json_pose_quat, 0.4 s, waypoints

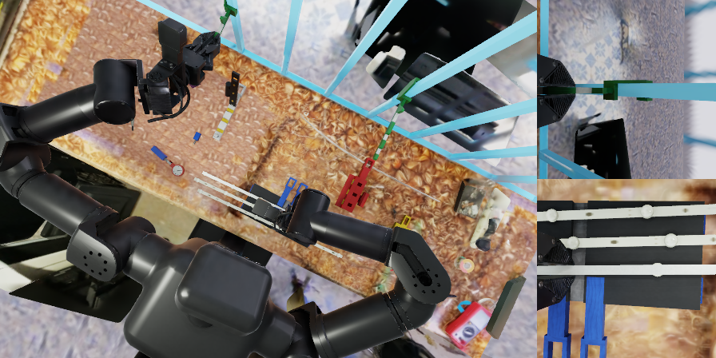R 210 -105 28, 0 0 -100, 99 10 0, 11. L 531 343 285, 84 7 -54, 8 -100 0, 8. Camera 295 32 996, -1 -1 -100, 52 -86 0
{"right": {"position": [0.210, -0.105, 0.028], "rotation": [0.001, 0.669, 0.743, 0.000], "gripper": 0.011}, "left": {"position": [0.531, 0.343, 0.285], "rotation": [0.018, -0.878, -0.035, -0.477], "gripper": 0.008}}

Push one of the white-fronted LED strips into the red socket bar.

{"right": {"position": [0.210, -0.106, 0.028], "rotation": [0.002, 0.669, 0.743, 0.000], "gripper": 0.000}, "left": {"position": [0.532, 0.343, 0.283], "rotation": [0.020, -0.878, -0.034, -0.476], "gripper": 0.030}}
